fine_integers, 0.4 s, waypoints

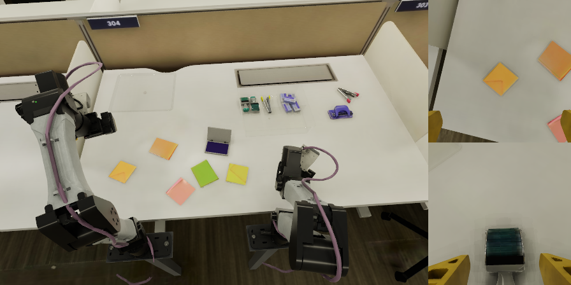R 227 -350 47, 53 -55 -65, -73 -69 -1, 56. L 277 323 283, 39 10 -91, 24 -97 -1, 94. Camera -166 -19 870, 54 -2 -84, -7 -100 -2
22700,-34956,4700,23788,-10331,11007,5586,27704,32281,28335,-29984,-3619,-6357,9351

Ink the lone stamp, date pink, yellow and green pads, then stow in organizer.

23052,-35374,1628,23189,-9871,11659,5234,27704,32281,28335,-29984,-3619,-6357,9412
